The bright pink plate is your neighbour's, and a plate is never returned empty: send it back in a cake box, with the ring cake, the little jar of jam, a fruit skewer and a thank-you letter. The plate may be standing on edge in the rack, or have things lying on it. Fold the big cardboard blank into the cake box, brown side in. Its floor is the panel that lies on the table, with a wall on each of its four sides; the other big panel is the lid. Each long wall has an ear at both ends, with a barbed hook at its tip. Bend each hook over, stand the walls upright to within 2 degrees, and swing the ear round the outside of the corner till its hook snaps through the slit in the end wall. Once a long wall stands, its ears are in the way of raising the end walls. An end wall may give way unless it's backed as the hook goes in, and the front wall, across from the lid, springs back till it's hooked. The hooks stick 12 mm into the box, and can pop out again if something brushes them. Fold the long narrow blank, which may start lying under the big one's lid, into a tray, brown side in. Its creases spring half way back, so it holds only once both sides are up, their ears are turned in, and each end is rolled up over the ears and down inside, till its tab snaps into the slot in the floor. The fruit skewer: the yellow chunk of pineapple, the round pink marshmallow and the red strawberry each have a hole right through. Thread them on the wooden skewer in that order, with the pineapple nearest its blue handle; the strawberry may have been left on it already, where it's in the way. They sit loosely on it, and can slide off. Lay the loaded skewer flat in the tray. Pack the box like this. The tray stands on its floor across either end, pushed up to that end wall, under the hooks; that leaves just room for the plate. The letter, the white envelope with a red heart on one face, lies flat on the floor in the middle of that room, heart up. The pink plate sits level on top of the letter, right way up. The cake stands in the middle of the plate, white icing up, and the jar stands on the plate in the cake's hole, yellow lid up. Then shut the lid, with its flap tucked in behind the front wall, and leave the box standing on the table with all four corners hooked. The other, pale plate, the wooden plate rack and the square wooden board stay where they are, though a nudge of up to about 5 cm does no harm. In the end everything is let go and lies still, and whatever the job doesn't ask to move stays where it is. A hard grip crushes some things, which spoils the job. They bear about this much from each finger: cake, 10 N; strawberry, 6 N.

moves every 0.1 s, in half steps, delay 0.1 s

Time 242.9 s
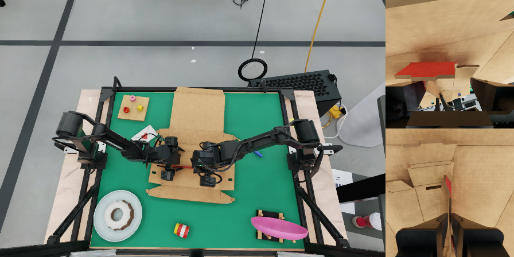C566 R507748313464593503490500400013 L486748323572568511510474596073

R497494503
R498494505499500503514
R499494507501498502514
R497494508501500502509
R496494502
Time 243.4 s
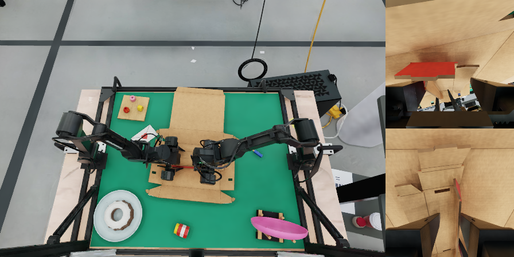C566 R507748315464593504490500400027 L486748323572568511510474596073

R496492500
R496492500
R497494499
R497494499
R496494500
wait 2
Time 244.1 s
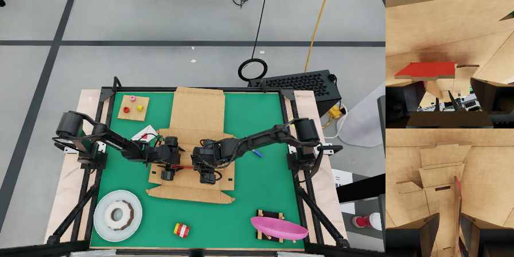C566 R506747315463593503490500400027 L486748323572568511510474596073

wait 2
R500504500
R502508499
R502510499
R500508500
R500508500
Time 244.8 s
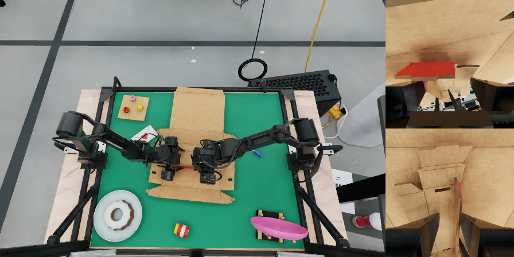C566 R506749315463593503490500400027 L486748323572568511510474596073

R500508500
R500510500
R502512499
R503514501
R504514500
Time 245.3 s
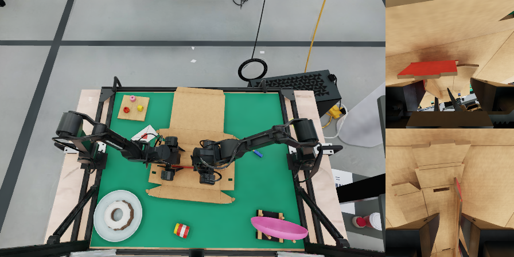C566 R506750315463593504490500400027 L486749323572568511510474596071

R503512501 L498502501498500501491
R502510499
R501506497
R502506499
R503506501
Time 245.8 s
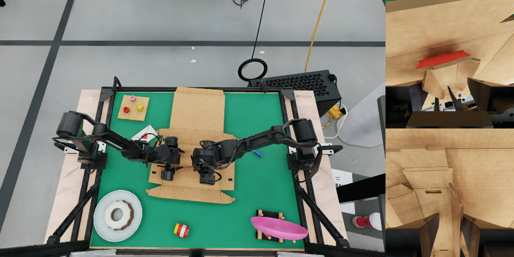C566 R506751315462593504490500401028 L486749323572569511510474596062

R504506498
R504506498
R504506498
R503506501
R503506501
R502506499
R502506499 L500496500
R504506500 L500488500
R504504498 L504484505487500501509
R502506499 L508484508472502501509
R502506499 L510482509462502499515
R502504499 L510480509462502499510
